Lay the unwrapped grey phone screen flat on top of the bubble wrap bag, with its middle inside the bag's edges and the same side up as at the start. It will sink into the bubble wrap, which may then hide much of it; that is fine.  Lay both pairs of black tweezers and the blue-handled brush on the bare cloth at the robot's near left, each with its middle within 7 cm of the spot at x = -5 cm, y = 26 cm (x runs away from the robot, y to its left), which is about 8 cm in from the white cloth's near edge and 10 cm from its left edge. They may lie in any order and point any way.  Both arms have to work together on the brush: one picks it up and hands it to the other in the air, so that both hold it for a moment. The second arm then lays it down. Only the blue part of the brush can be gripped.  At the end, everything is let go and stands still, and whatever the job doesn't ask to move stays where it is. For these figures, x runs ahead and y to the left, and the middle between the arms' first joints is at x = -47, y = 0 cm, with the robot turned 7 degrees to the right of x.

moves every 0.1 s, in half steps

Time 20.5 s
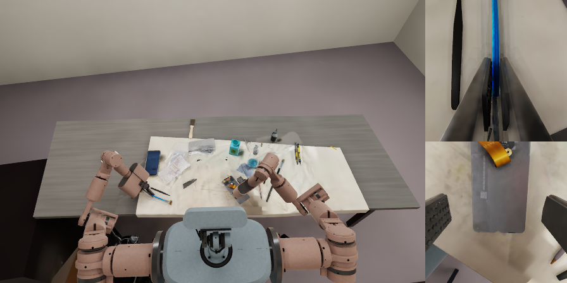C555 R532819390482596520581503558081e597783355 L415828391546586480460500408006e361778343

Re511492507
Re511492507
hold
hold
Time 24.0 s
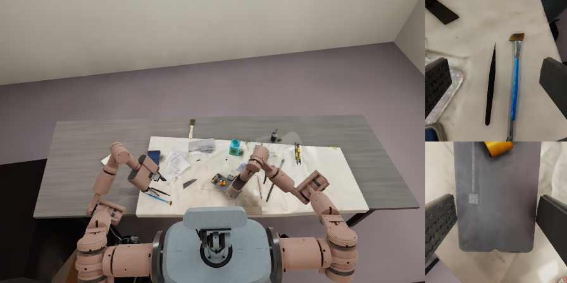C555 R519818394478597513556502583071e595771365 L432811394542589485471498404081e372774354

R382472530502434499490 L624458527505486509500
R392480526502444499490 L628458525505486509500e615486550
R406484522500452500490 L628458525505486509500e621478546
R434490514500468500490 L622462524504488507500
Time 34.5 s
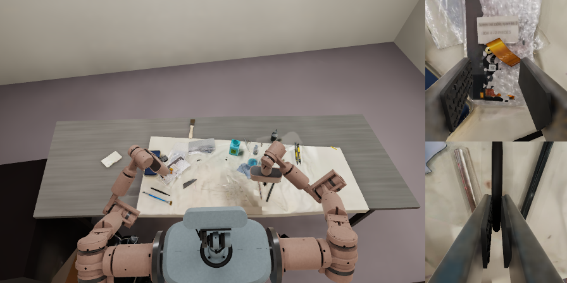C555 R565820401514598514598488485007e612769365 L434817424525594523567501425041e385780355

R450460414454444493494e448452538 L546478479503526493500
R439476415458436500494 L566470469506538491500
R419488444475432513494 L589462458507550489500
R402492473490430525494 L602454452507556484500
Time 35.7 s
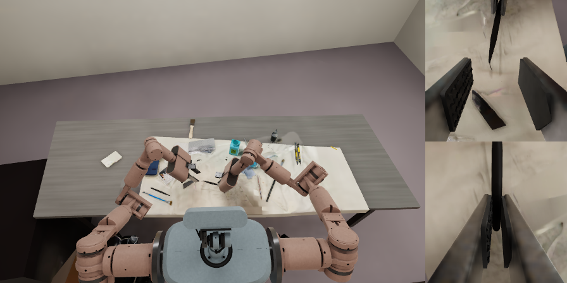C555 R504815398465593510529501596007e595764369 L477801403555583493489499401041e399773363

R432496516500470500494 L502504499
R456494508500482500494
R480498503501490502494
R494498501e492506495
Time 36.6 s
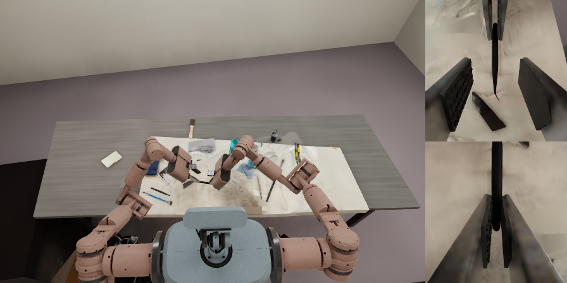C555 R494814401463593505513500599007e586760371 L478801403555583493488500401041e400773362

L507520500
L513538499500498500500
L520552497
L518552496
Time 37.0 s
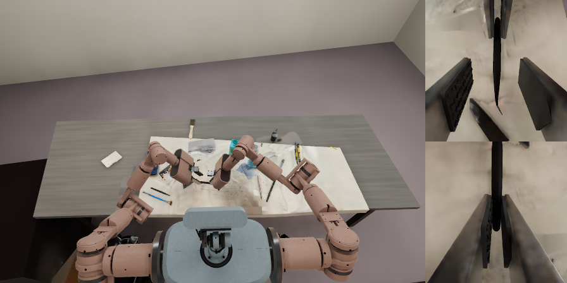C555 R494814401463593505513500599007e586760371 L481809403555583494489500401041e401777360

L516546495500498500500
L510530497
L505518497e490502499
L502508499e489496502
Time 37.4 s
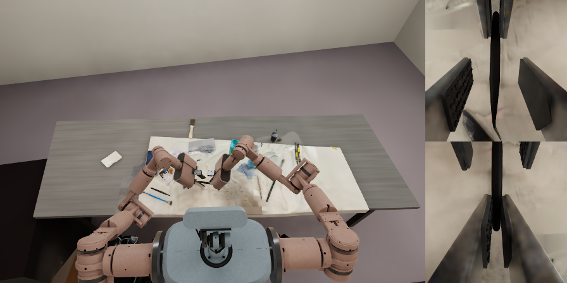C555 R494814401463593505513500599007e586760371 L484814402556583495490501401041e401779358

hold
hold
hold
L500500500500500500460
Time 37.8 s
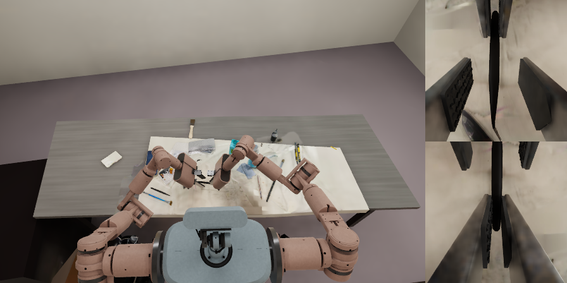C555 R494814401463593505513500599007e586760371 L484814402556583495489501401029e400779358

L500500500500500500460
L500500500500500500484
L500500500500500500494
L500500500500500500494
L500500500500500500494
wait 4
R500500500499500498540
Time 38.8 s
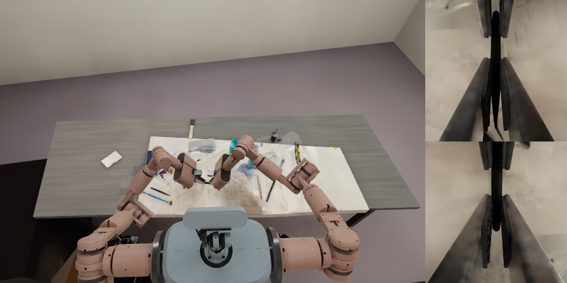C555 R494814400463593504512500599015e586760371 L484814402556583495489501401007e400779358

R500500500500500500540
R499500498500500500540
R500502500500500500537
R500500500500498500524
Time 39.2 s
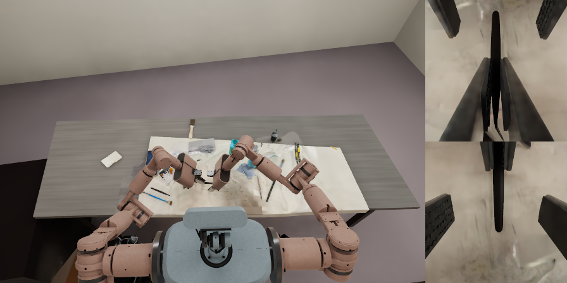C555 R494814400463593504513501599075e585760371 L484814402556583495490501401007e400779358

R500500500500498500506
hold
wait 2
R509494499 L488500500
R518488499 L478500502
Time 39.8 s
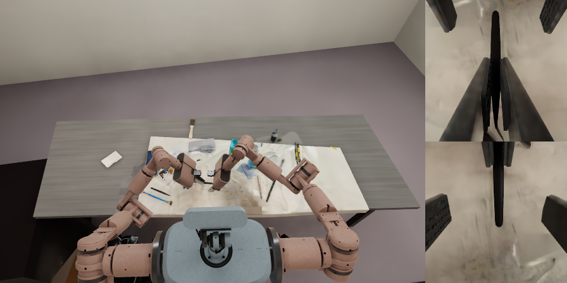C555 R495814400463593504513501599081e587760371 L482815402555583495490501401007e399779358

R542480493 L449502496498502501494
R564474489 L425502492498504501494
R593476483 L397502481500508500494
R611482479 L381504470500512500495
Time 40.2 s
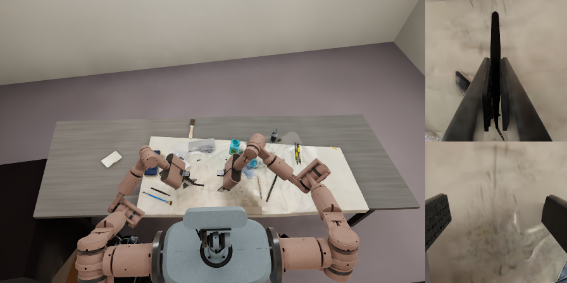C555 R509808397463593504512501599081e599760371 L466814399555583492484501401006e388780355

R611494479 L370506460498514501495
R603502477 L370506455498516501494
R574502483 L369506454498516501494e423504458
R549502491 L369506454498514501494e428502455
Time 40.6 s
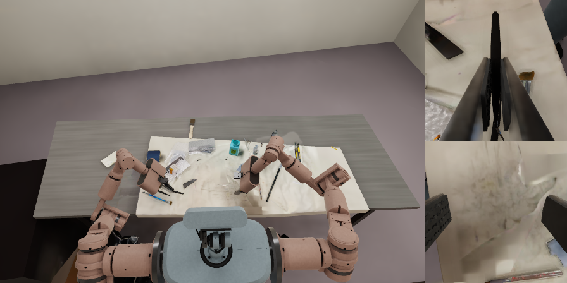C555 R527808393464593504513501599081e615762368 L440815390554583485472500404007e371780348

R521502496 L377516456498514501494
R506502499 L381528458498516501494
L405542467498512501494
L425554473498508501494
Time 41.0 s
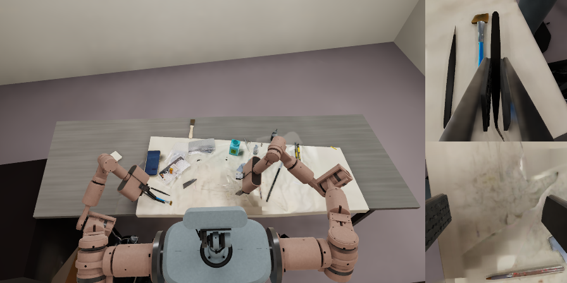C555 R528808392464593504513501599081e617762368 L418821383551583479461501408007e359780339

L456548482
L479540492
L493524497
L499510498
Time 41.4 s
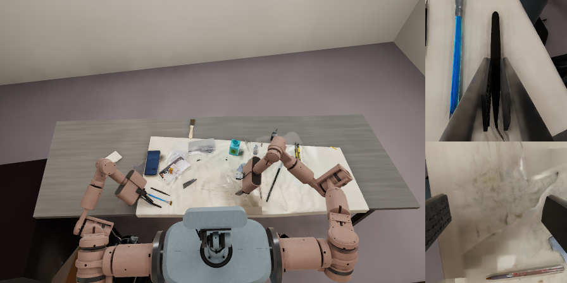C555 R528808392464593504513501599081e617762368 L415828380551583477460500408007e357781335

Le510506501
Re507492503 Le508506502
Re507490503
hold
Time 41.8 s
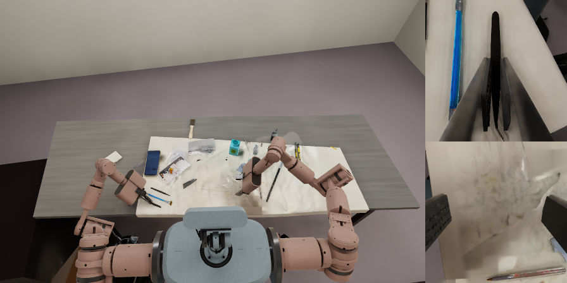C555 R528808392463593504513501599081e618762368 L414828381551583478461500408007e357782335

hold
hold
hold
L500500500500502500536
L500500500500502500536
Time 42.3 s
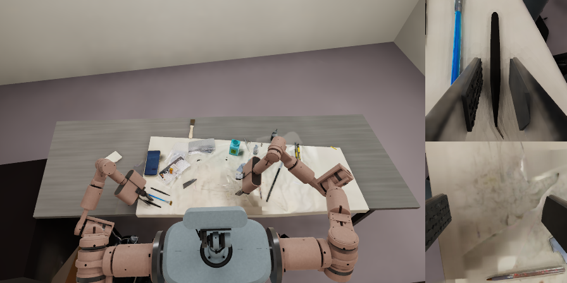C555 R528808392463593504513501599081e618761368 L414828381551583478460500408032e357782335

L500500500500500500518
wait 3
L500494500
L500486500
L496468505
